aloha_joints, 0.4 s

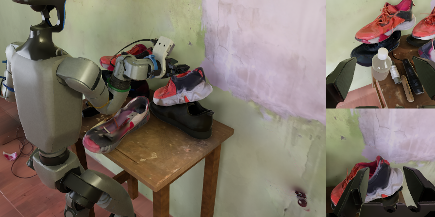R joints -46 13 -25 -47 -90 75 82, 320 -226 291, 97 -15 -21, -16 -99 1, 52. L joints 1 27 60 -34 -5 56 -80, 230 269 211, 87 -40 -29, -40 -91 7, 82. Camera -494 -844 785, 64 54 -54, 65 -76 0
[0.024, 0.474, 1.047, -0.593, -0.083, 0.976, -1.402, 1.00, -0.801, 0.219, -0.445, -0.824, -1.571, 1.302, 1.423, 0.63]

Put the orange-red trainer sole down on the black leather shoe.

[0.024, 0.474, 1.047, -0.593, -0.083, 0.976, -1.402, 1.00, -0.788, 0.213, -0.454, -0.820, -1.560, 1.301, 1.433, 0.65]
